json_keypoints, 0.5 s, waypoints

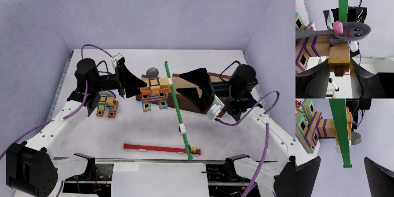R 247 -75 321, -11 99 0, 6 0 100, 79. L 240 61 326, 17 -99 -2, 0 -2 100, 31. Camera -110 32 836, 51 2 -86, 1 -100 -2
{"right": {"points": [260.0, -194.3, 321.2, 244.2, -75.2, 272.0, 250.0, -74.8, 370.8]}, "left": {"points": [219.5, 179.0, 328.6, 240.0, 60.2, 351.1, 239.8, 61.4, 300.2]}}

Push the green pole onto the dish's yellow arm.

{"right": {"points": [190.4, -225.4, 330.0, 177.0, -105.2, 282.6, 197.7, -105.8, 380.2]}, "left": {"points": [220.7, 198.9, 310.9, 241.9, 80.6, 317.7, 241.6, 81.1, 297.7]}}
